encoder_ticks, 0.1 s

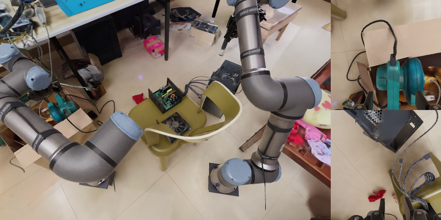R joints -77 -116 -38 -117 107 87, 636 -333 656, -6 29 -96, -98 -19 0, 30. L joints -26 -61 -112 -91 87 202, 288 553 522, 10 5 -99, -59 80 -2, 61. Camera -187 -35 1225, 52 2 -85, 5 -100 1
1175,729,1616,717,3266,3033,30,1750,1349,776,1012,3035,4342,61

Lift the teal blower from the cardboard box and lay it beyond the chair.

1175,729,1616,717,3266,3033,30,1749,1345,760,1033,3036,4343,62
